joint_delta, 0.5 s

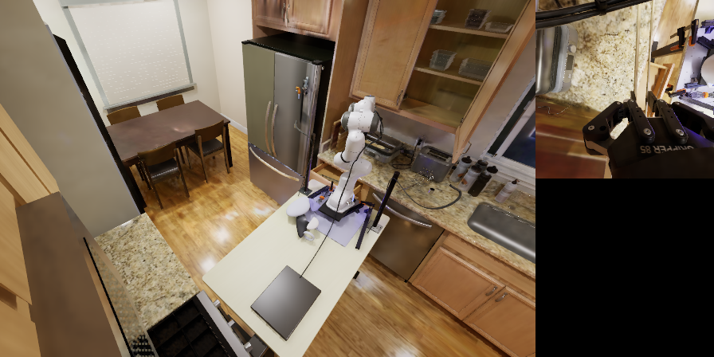R joints 7 -22 9 -136 -4 112 -81, 413 93 313, -2 -13 -99, -99 -11 4, 28. Camera -1413 -451 1382, 58 49 -65, 65 -76 0

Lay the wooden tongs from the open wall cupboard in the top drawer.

R548575599381531638708472
